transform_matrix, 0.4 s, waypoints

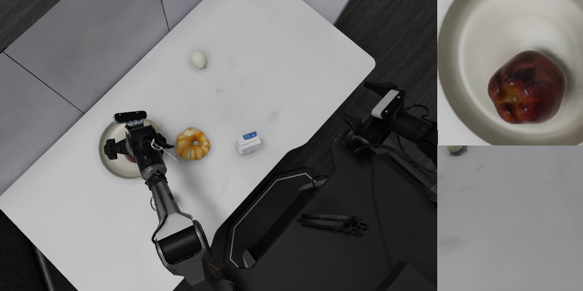R 101 -311 240, 87 0 -50, 1 -100 2, 100. L 458 184 128, 28 16 -95, -54 -79 -29, 100. Camera 161 141 1138, 12 -13 -98, -72 -69 0
right matrix: 0.495 0.009 0.869 0.101 0.023 -1.000 -0.002 -0.311 0.869 0.021 -0.495 0.240; gripper: 0.100
left matrix: 0.795 -0.541 0.276 0.458 -0.593 -0.788 0.164 0.184 0.129 -0.294 -0.947 0.128; gripper: 0.100

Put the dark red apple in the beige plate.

done
